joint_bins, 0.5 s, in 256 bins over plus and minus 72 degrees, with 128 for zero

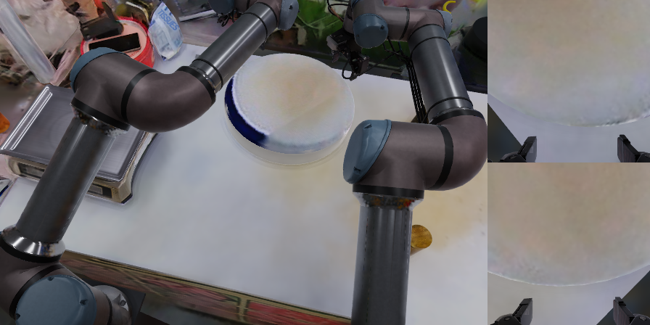R joints 97 -27 30 -96 -93 54, 862 -133 68, 5 -6 -100, 73 68 0, 88. L joints 71 -27 29 -91 -93 -68, 854 176 76, -3 -5 -100, -76 65 0, 87. Camera 2 22 851, 49 10 -86, 22 -98 2

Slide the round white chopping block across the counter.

127 133 123 132 133 127 255 130 131 129 127 123 130 255
